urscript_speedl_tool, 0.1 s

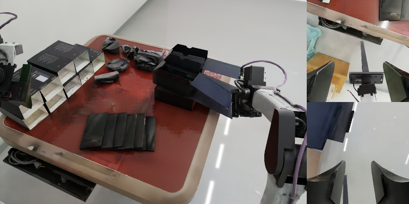R 344 671 599, 21 77 60, 98 -16 -14, 46. L -386 461 456, 4 88 47, 100 0 -8, 86. Camera 772, 0 71 70, 100 0 0

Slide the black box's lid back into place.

speedl(in_tool([-0.030, -0.097, -0.080, -0.45, 0.41, -0.71]), a=5) # right
rq_move(125) # right
speedl(in_tool([0.000, 0.000, 0.000, 0.00, 0.00, 0.00]), a=5) # left
rq_move(0) # left
